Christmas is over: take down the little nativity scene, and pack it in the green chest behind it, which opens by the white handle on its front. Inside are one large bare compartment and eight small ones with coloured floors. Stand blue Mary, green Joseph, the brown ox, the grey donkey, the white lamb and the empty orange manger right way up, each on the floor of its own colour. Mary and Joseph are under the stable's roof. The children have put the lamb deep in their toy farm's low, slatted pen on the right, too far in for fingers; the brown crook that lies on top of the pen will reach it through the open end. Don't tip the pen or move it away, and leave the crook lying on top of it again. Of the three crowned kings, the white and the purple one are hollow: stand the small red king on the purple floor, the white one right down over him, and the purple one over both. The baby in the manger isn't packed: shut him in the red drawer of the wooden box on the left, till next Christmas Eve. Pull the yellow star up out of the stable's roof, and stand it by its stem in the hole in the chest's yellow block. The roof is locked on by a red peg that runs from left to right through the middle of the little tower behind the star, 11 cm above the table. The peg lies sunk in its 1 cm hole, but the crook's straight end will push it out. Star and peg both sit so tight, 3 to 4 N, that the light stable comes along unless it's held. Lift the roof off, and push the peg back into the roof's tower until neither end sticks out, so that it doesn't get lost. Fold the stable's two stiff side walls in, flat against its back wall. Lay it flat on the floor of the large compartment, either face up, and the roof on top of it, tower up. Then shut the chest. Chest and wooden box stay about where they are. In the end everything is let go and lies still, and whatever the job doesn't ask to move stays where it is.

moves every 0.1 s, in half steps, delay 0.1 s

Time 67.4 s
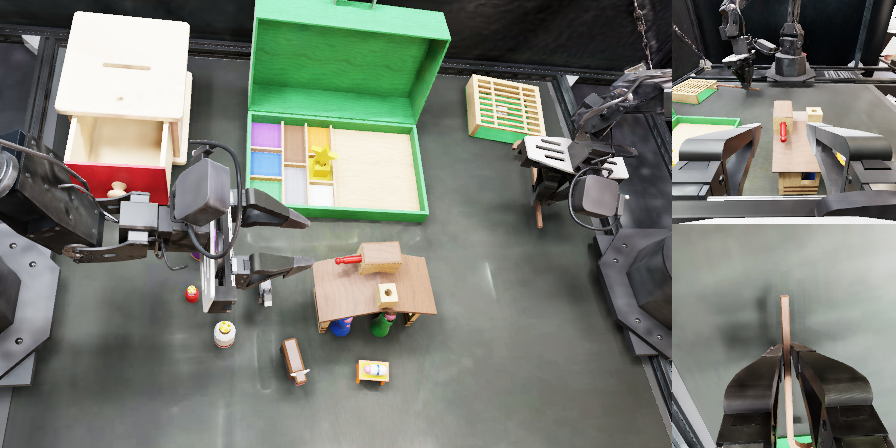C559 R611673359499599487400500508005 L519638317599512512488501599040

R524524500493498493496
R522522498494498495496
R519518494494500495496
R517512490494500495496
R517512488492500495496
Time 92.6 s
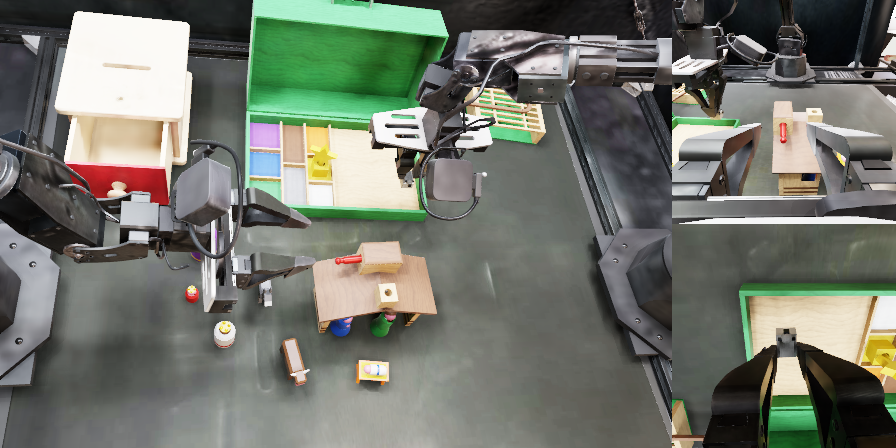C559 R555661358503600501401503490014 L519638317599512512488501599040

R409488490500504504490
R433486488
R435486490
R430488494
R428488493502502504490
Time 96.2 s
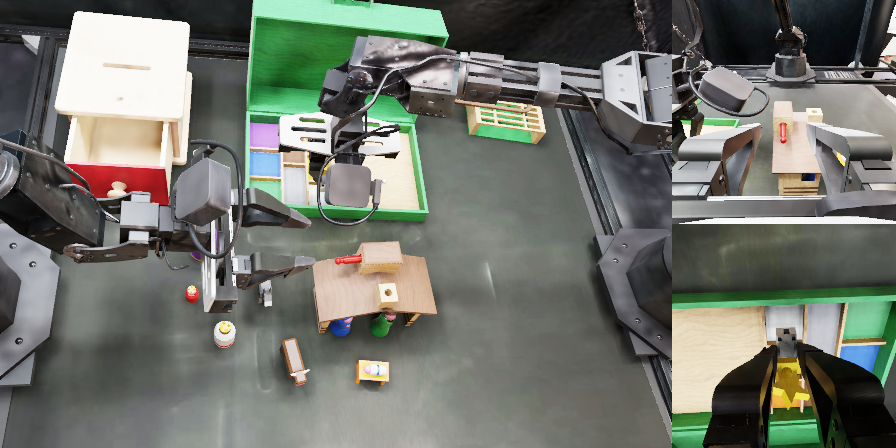C559 R528667357502600500400502493014 L519638317599512512488501599040

R506534499500500498490
R504530498
R506536499
R508538499
R508542499
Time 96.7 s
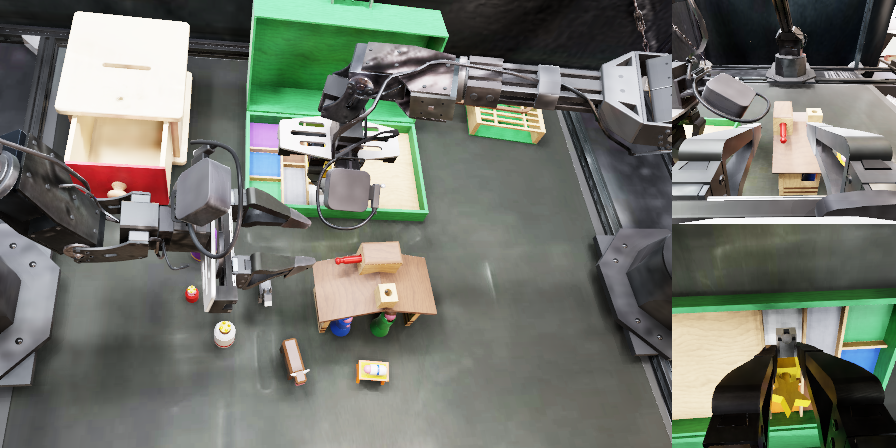C559 R528668357500600501400500493014 L519638317599512512488501599040

R510544497499500494490
R512548497499500494490
R512542497499500494490
R514538499499502492490
R514534497499500492490
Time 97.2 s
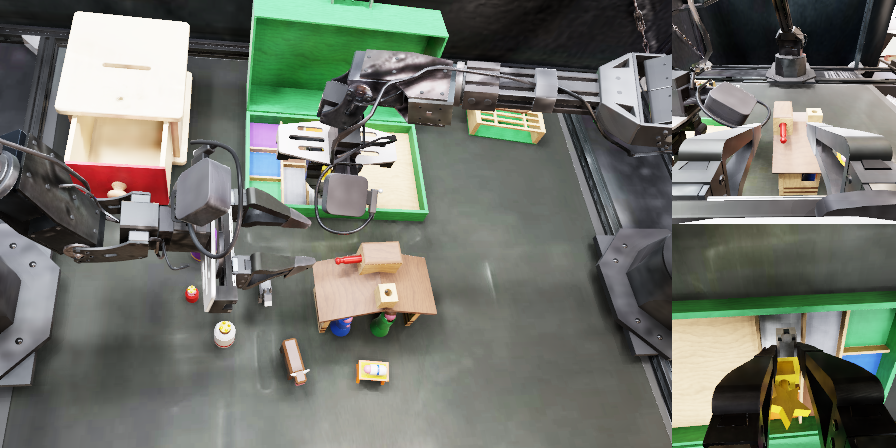C559 R527671357499600501400499493014 L519638317599512512488501599040

R512532497499500492490
R508528499499500494490
R504524500
R502516500
R502510500
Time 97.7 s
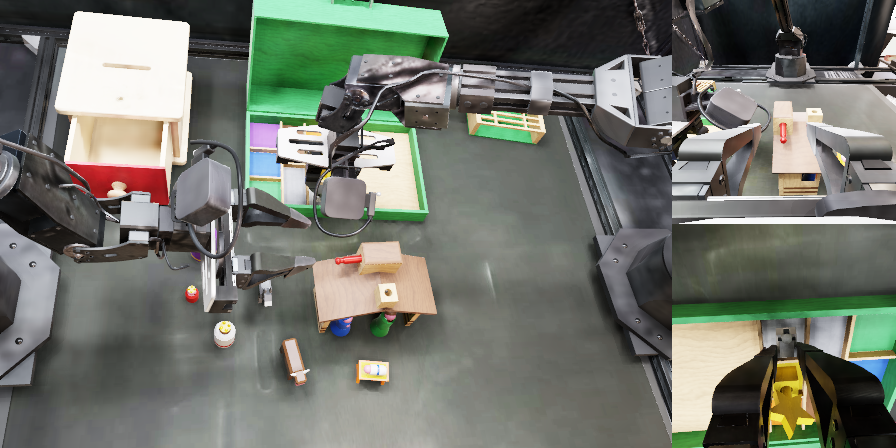C559 R528673357500600501400500494014 L519638317599512512488501599040

R502512502
R502510500
R502512500
R502512500
R500510500
R500504502
hold
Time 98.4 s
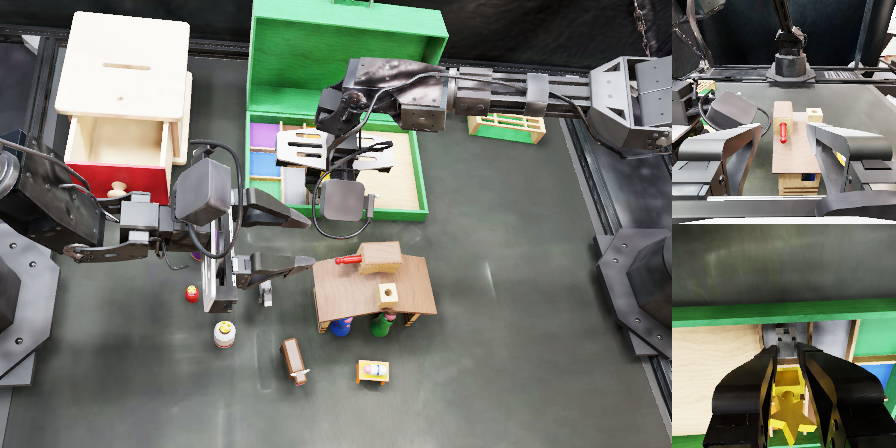C559 R528674356502600501400502494014 L519638317599512512488501599040

hold
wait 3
R500500502500500502514
R500500502500500502511
R502502500500500500508
hold
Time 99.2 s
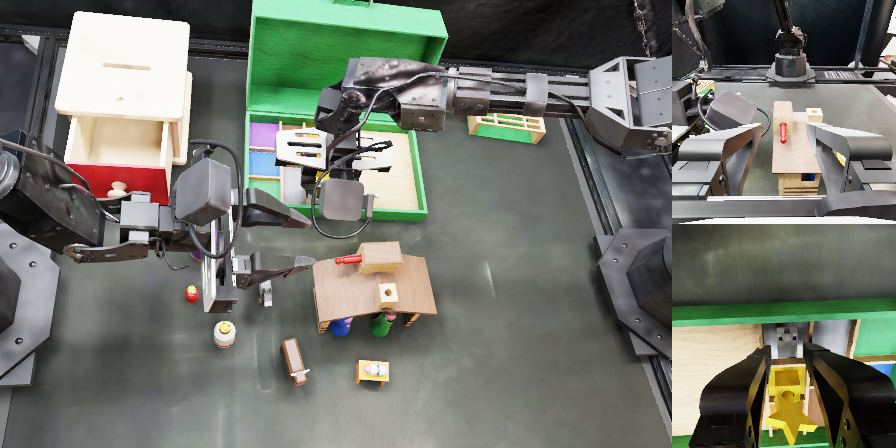C559 R528674357501600501400501494024 L519638317599512512488501599040

hold
hold
R502488500
R502474500
R500462500
R500450500
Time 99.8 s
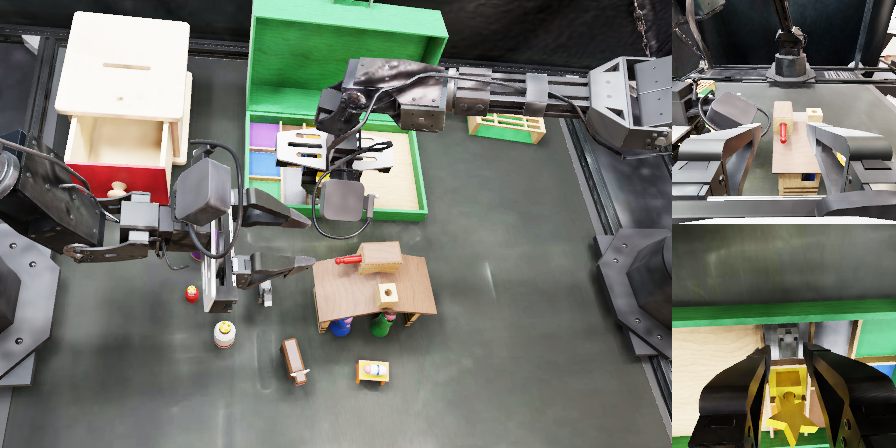C559 R528674356502600500400502494024 L519638317599512512488501599040

R496454502
R494466501
R501450488502502504500
R511424473501506506500
R522396454501516510500
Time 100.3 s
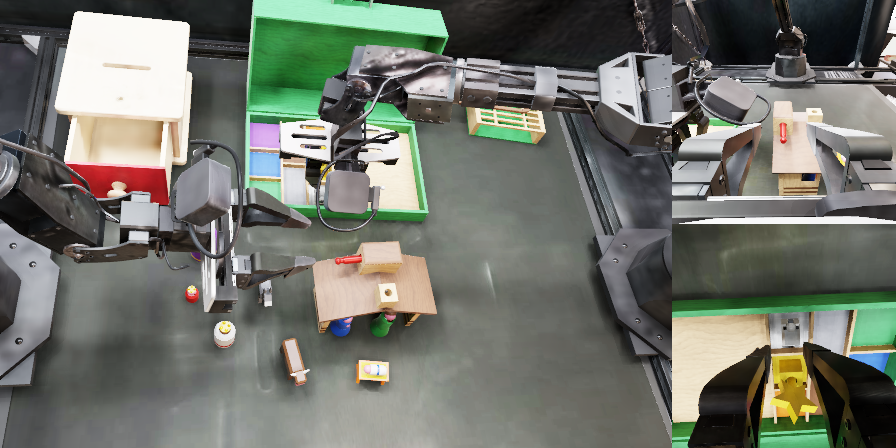C559 R529668356502600500400502495025 L519638317599512512488501599040

R530386436501524512500
R532396435499532514516
R530410438497536514516
R527430448497538514509
R524444454495540516500
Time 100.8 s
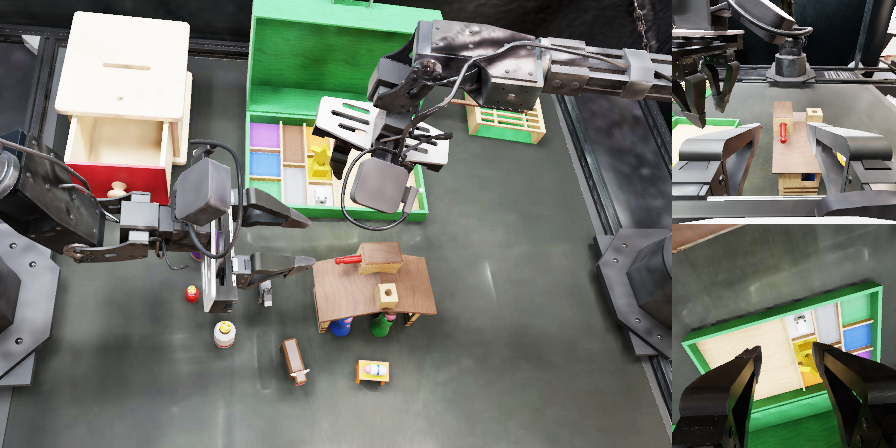C559 R535648345494600501402494519039 L519638317599512512488501599040

R520456458495540516500
R520466460493538515500
R518472461491538515500
R515476463491538515500
R515482467489538515500
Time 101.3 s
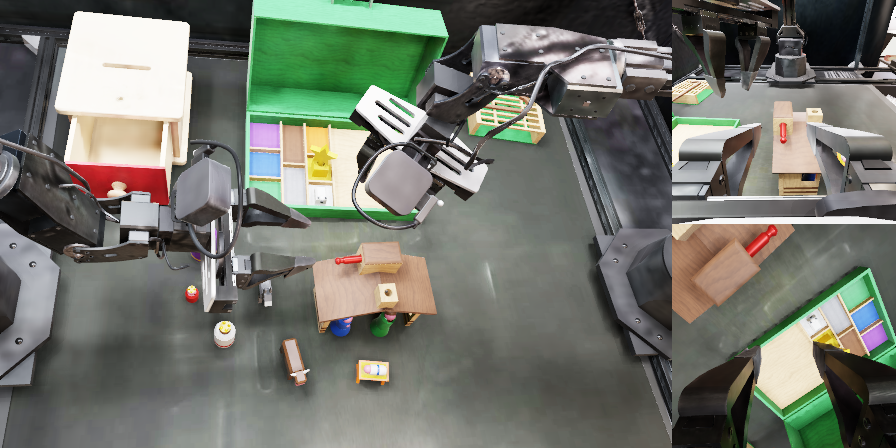C559 R540640337483599499415485550040 L519638317599512512488501599040

R515488467489538513500
R515492467487538513500
R513494469487538513500
R511498469485538515500
R511498469485538515500
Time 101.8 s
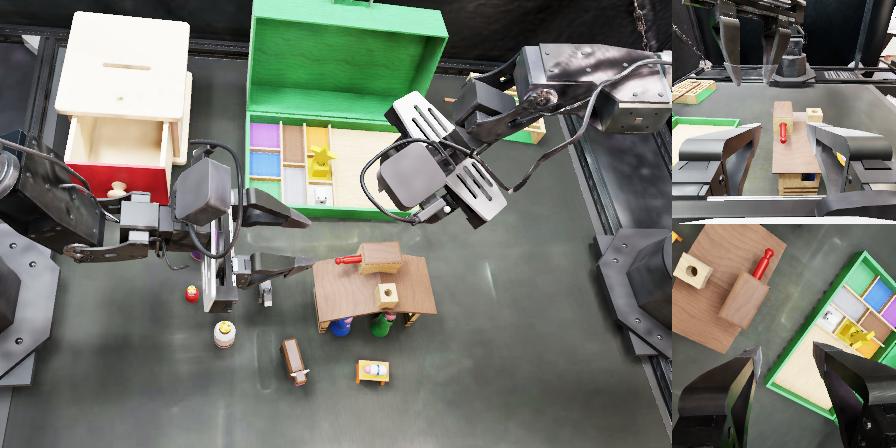C559 R543638332474596498434484573040 L519638317599512512488501599040

R511500471483536512500
R511500471481536512500
R511502473481536512500
R510504475481536512500
R508504475479534512500
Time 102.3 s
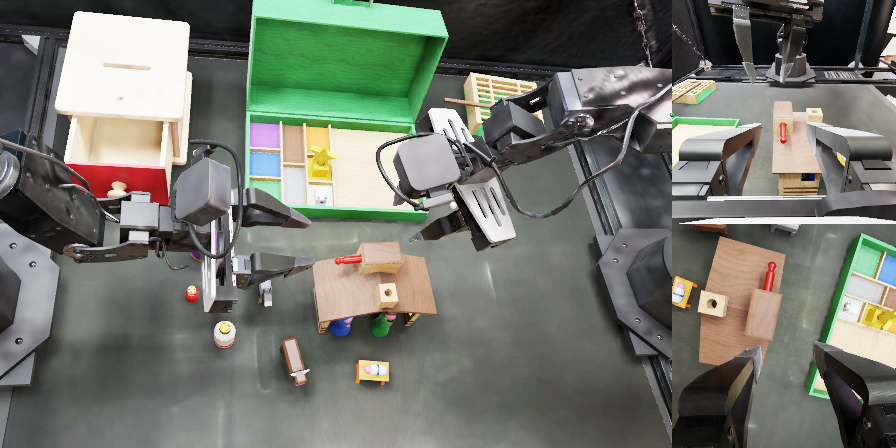C559 R546639326462592495464491593040 L519638317599512512488501599040

R508506475479534512500
R500512480485524509500
R495516486492512503500
R493520489
R491522491498504500500
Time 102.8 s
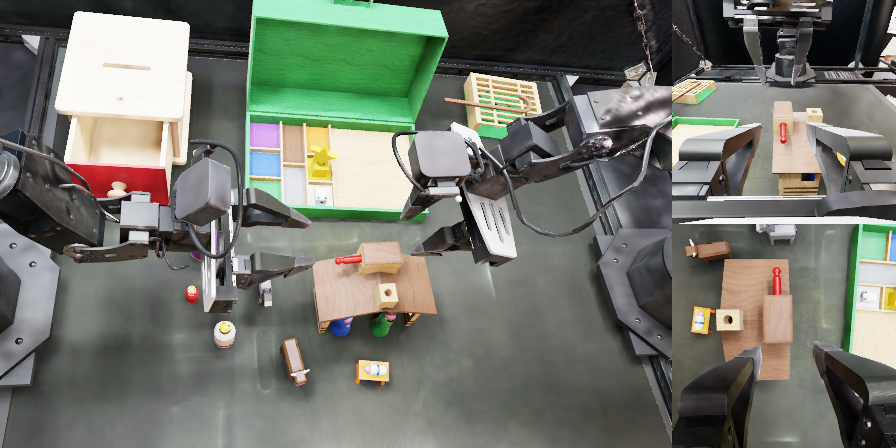C559 R547640323455589492483500598040 L519638317599512512488501599040

R491526491
R491526491498502500500
R493526491
R495522493
R497518494
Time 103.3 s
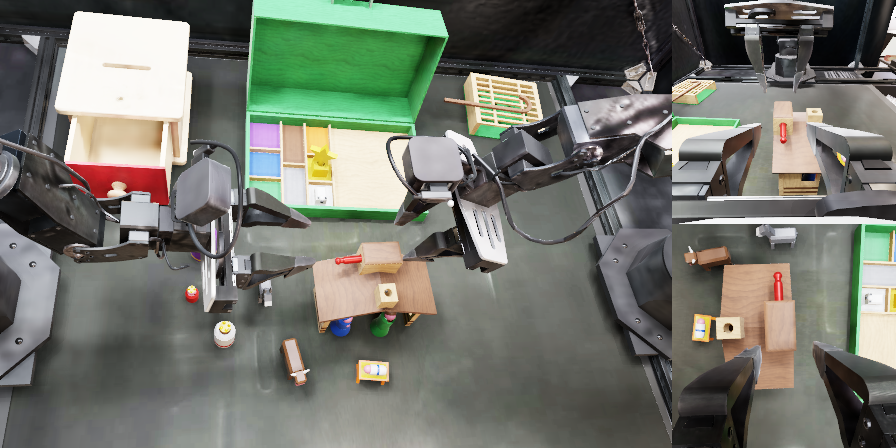C559 R545642322453588492485501599040 L519638317599512512488501599040

R498514496
R499514494
R498514496
R498514496
R498508496
R498504496
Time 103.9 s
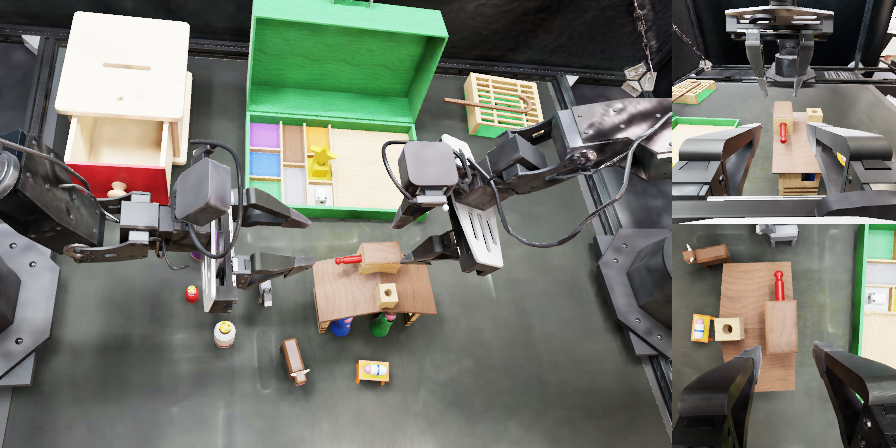C559 R545644322454588492485501599040 L519638317599512512488501599040

hold
hold
hold
hold
R492510501
R490520499500502500500
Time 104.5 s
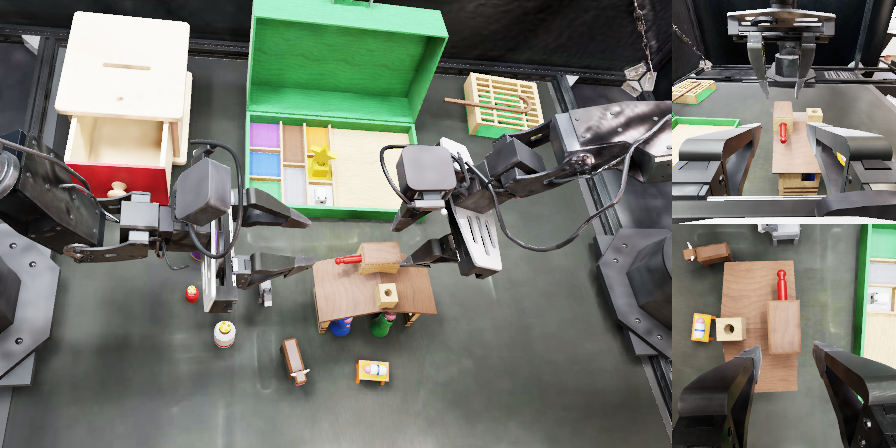C559 R545645322454589492484501599040 L519638317599512512488501599040

R488518499
R488514499
R488512497
R486512499
R484506499500500504500
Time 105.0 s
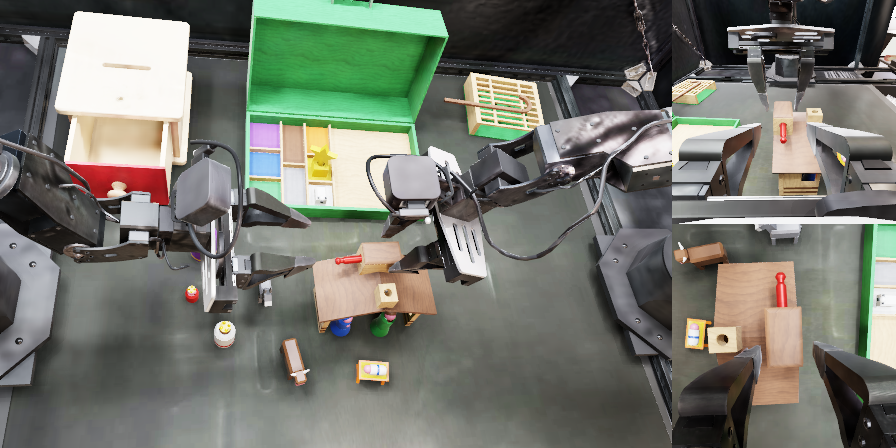C559 R543649321455589492485501599040 L519638317599512512488501599040

R486500499
R488496497
R494494497
R494492497
R496494500
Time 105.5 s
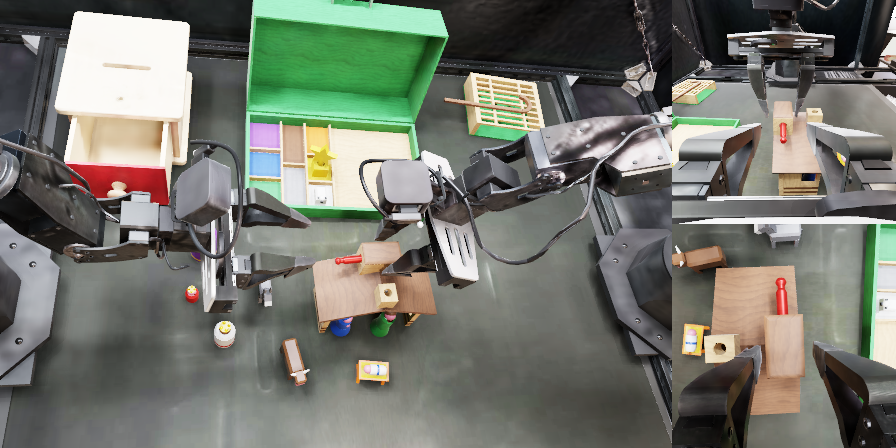C559 R542651321454588492485501599040 L519638317599512512488501599040

R500496500
R500498498500500500500
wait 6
R502500500500500500475
R500500500500500500475
R500500500500500500486
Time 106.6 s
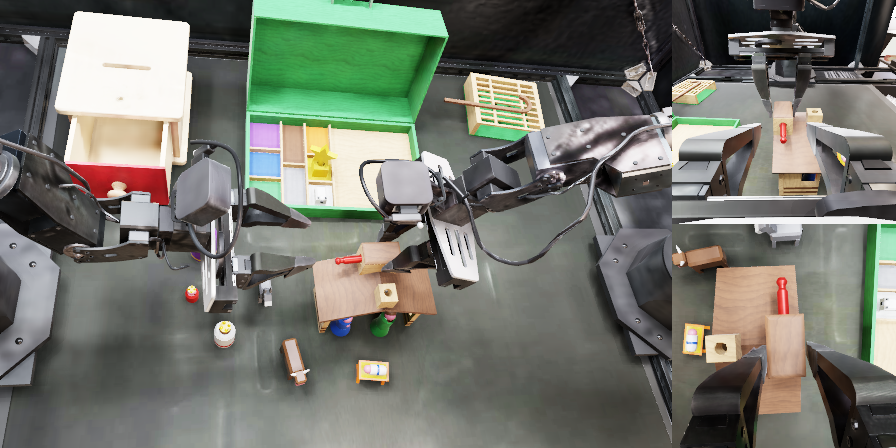C559 R542651321454589492486501599029 L519638317599512512488501599040

R500500500500500500488
R500498502500500500488
R500498502500500500488
R498478500
R496454500
R496436502 L502508500500500496460
R500430500 L504516500503500494460
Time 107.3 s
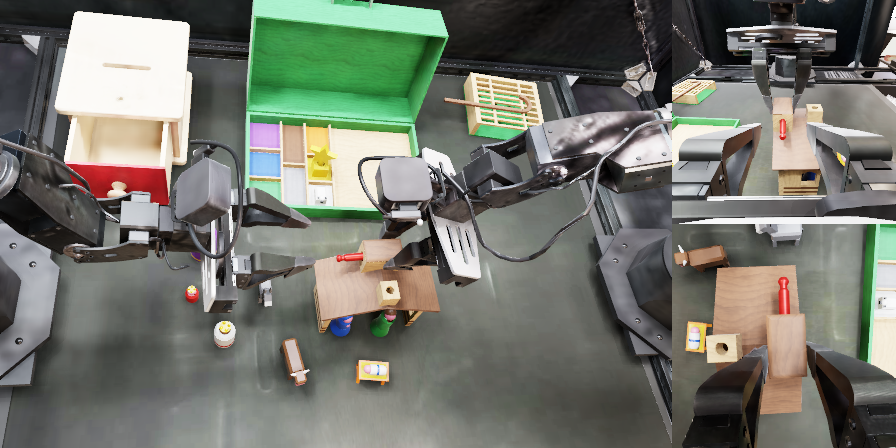C559 R542648321456589492485501599028 L519638317599511512488501599033

R500440500 L504516502501500494475
R500462498 L506512505501500488495
R498476500 L508510505502500482500
R498484500 L516504505503500484500
R498484500 L520500504501500492500
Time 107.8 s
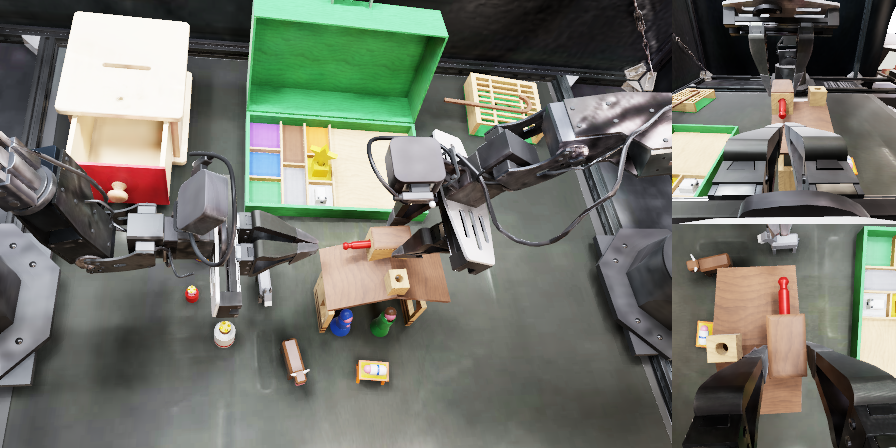C559 R542641321456590492486501599028 L521640318599503511489501599000

R496482500 L522496504
R498486500 L520496504
R498488500 L520496504
R498492500 L516496503500500498500
R498494500 L510498503
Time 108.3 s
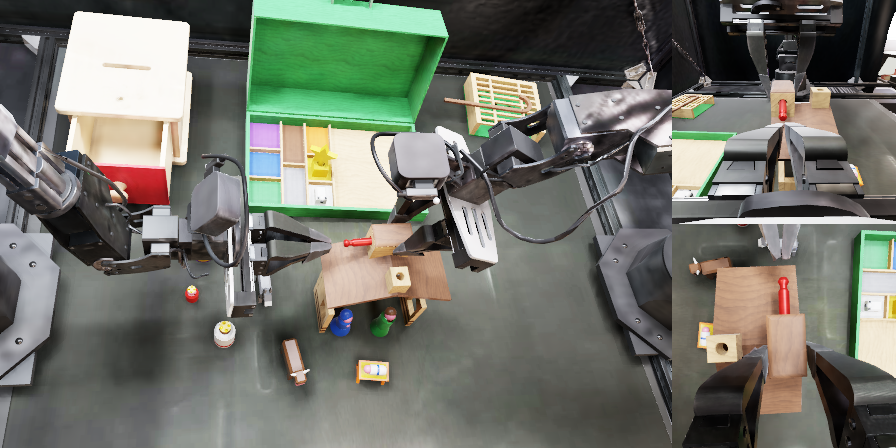C559 R542640321455589492486501599028 L524640318599500511489500599000

L506498501
L504496500
L504496500
L500490502
L496490502
L496490500
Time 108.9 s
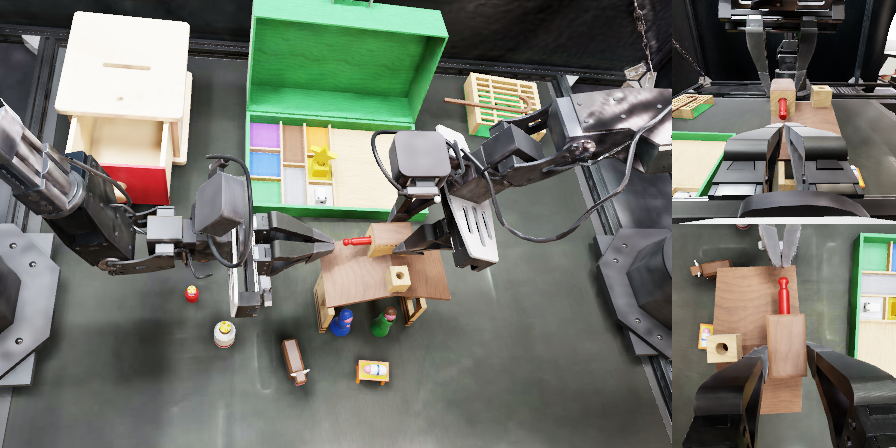C559 R542639321454589492486501599028 L525641318599500511489500599000

L496492500
L496496500
L496496500
L496496500
L496498500
hold
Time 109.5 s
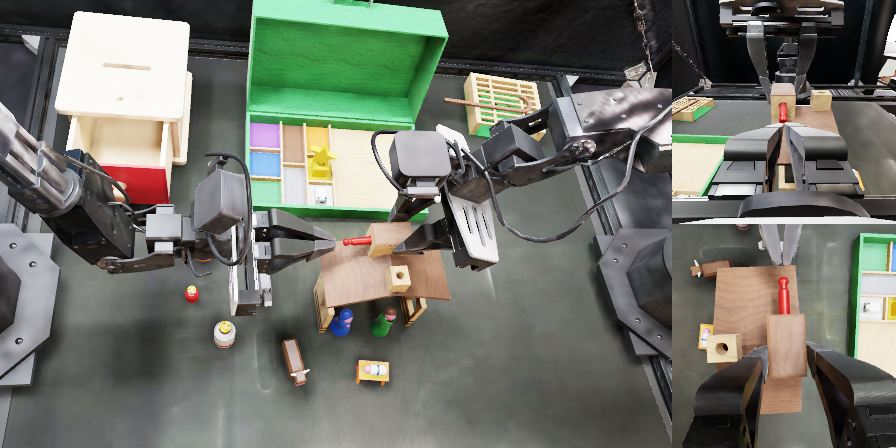C559 R542639321454589492486501599028 L525639318599499511489500599000

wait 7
L510500501500500498500
L522496504
L528498505
L532496505
L532498503
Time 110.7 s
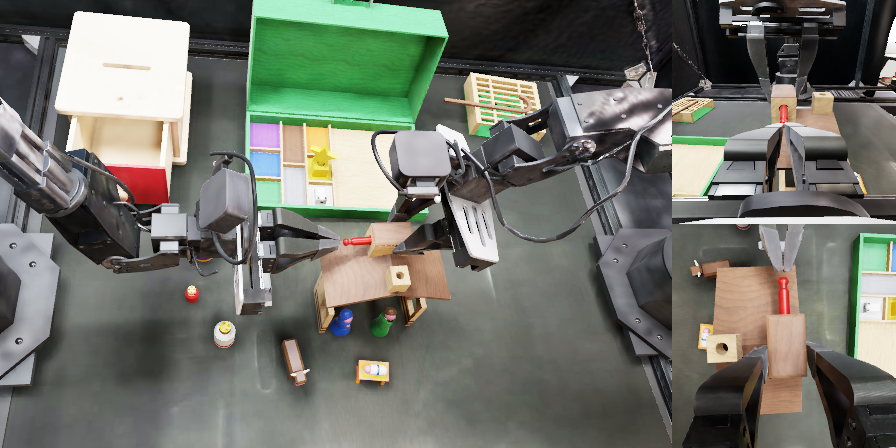C559 R542639321454589492485501599028 L527639319599499512488501599000

L532498503
L532498503
L530496503
L528498503
L528498503
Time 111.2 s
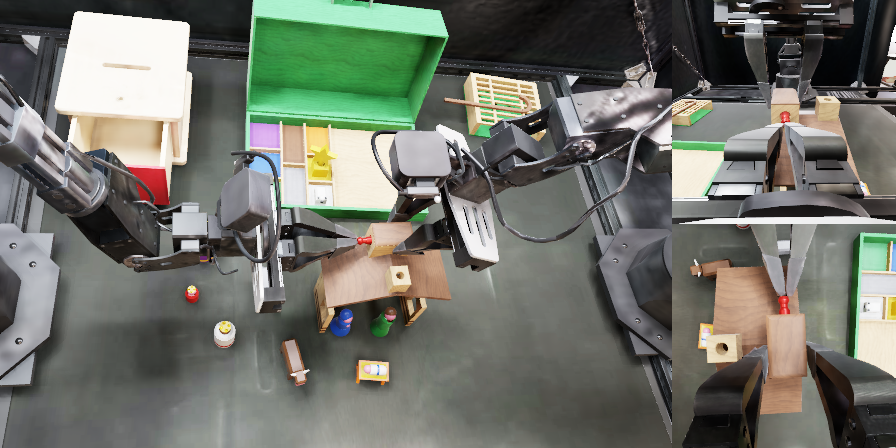C559 R542639321454589492485501599028 L532639320599499512488500599000

L526496500
L526496500
L522496500
L516494499
L510498499
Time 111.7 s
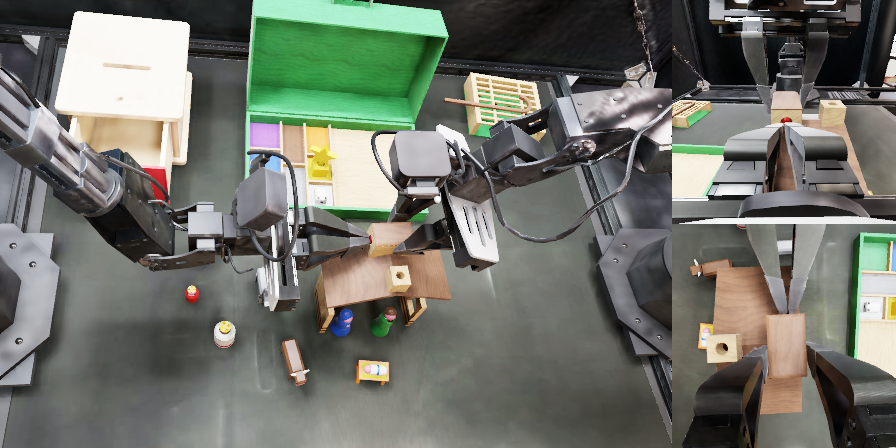C559 R542639321455589492485501599028 L535639320599499512488500599000

L510496499
L510494499
L510496499
L510494499
L508494499
L490494497
L474494494
L467496493
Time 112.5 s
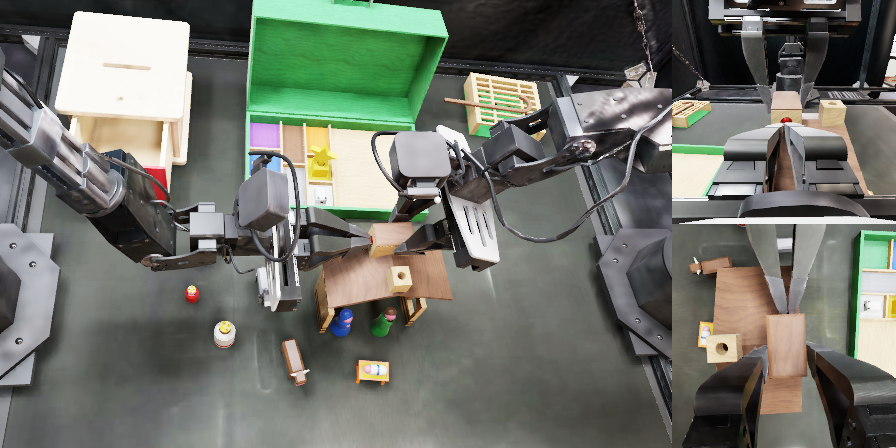C559 R542639321455589492485501599028 L535639320599499512488501599000

L470498495
L474498496
L474498496
L472500497
L474500498
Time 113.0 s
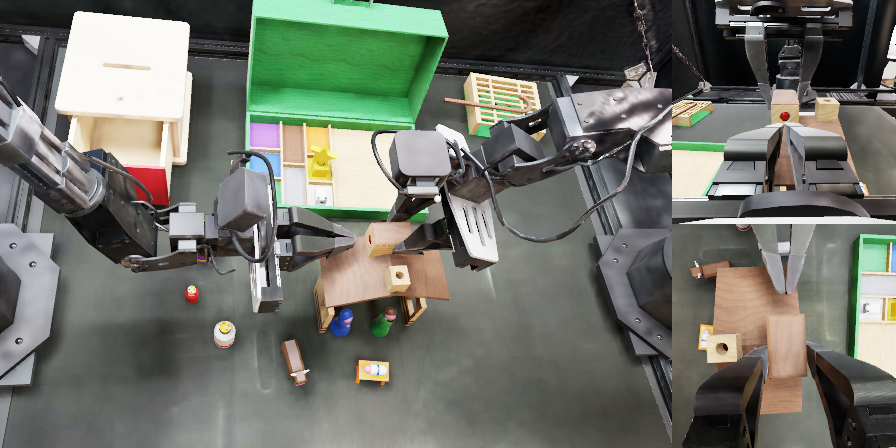C559 R542639321454588492486501599028 L531639319599498512488501599000

L476500496
L476500496
L478500498
L484498499
L488502501
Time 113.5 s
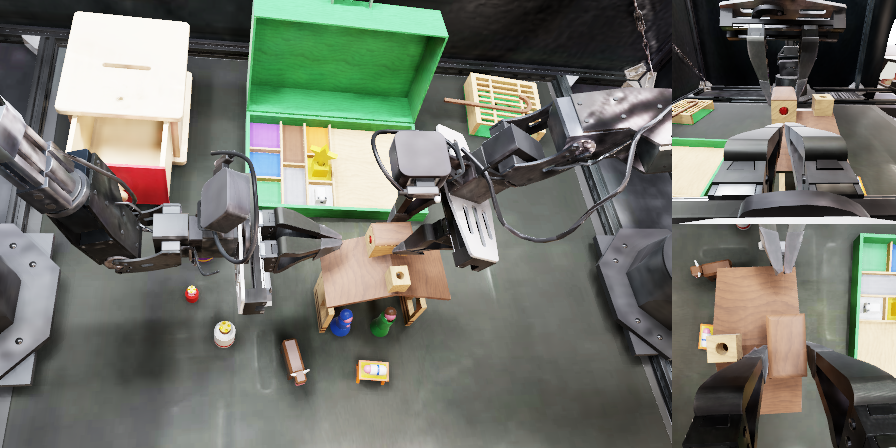C559 R542639321454589492486501599028 L527639319599498512488501599000

L492500499
L492502501
L492502499
L492500501
L494502499
L496502500
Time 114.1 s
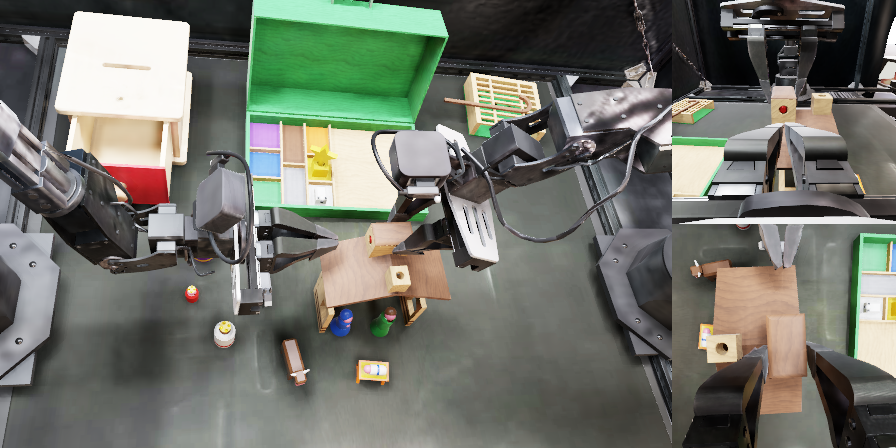C559 R542639321454589492486501599028 L526639318599498511489501599000

hold
hold
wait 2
R523486512
R546472526500500498490
R540480524
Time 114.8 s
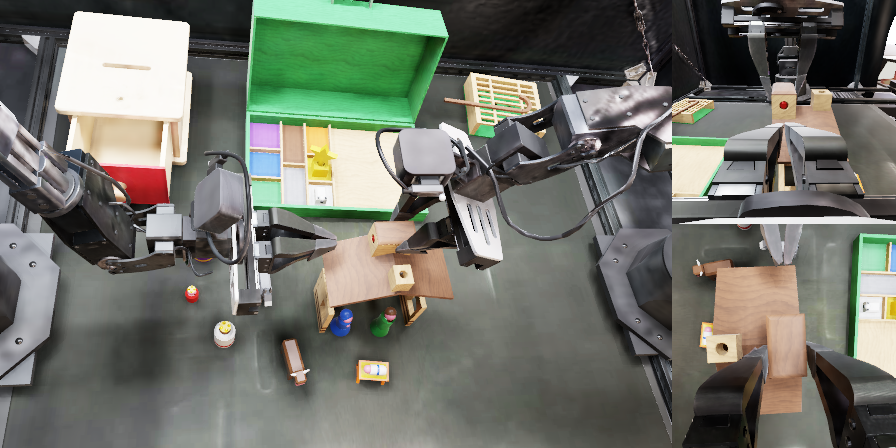C559 R543637321454588492485501599028 L526639318599498511489501599000

R547484534498502496490
R559488540499500494490
R570482547499502494490
R574492549499502494490
R578504549
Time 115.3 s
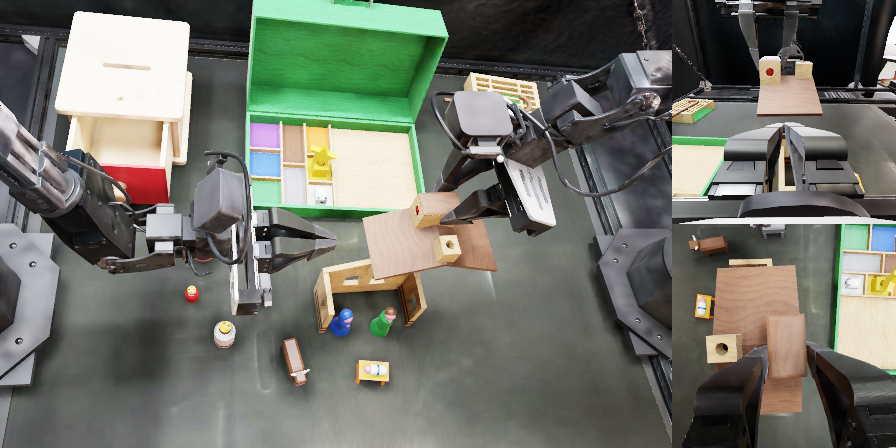C559 R555630328455589491484502599028 L526639318599498511489501599000

R578512549
R576526547498504496490
R572542545498506496490
R570552543498504496490
R565560540498506498490
